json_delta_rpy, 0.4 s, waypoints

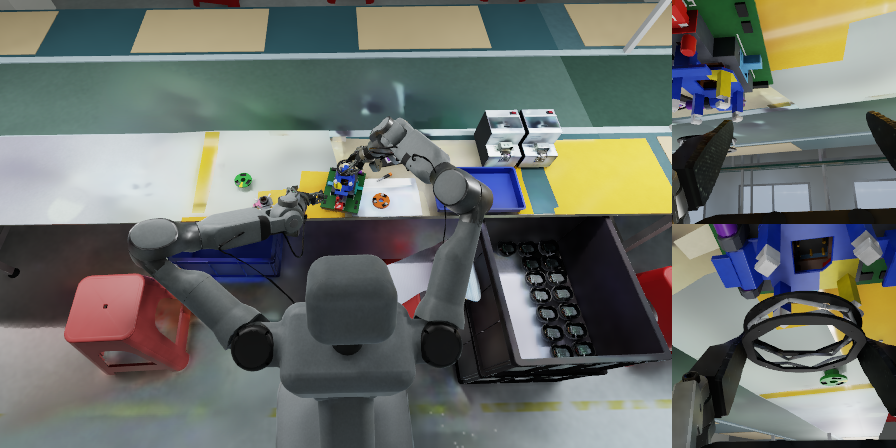R 682 -25 140, 20 56 -81, -94 34 1, 69. L 583 108 152, 77 -18 -61, 22 97 -1, 83. Camera -160 26 1257, 47 -1 -88, -2 -100 0

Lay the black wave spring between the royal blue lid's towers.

{"right": {"position": {"x": -13.2, "y": 5.5, "z": -7.7}, "rotation": {"roll": 1.2, "pitch": -1.1, "yaw": 7.0}, "grip": 0.57}, "left": {"position": {"x": 0.6, "y": 0.7, "z": -0.1}, "rotation": {"roll": 0.0, "pitch": -0.1, "yaw": 0.0}}}
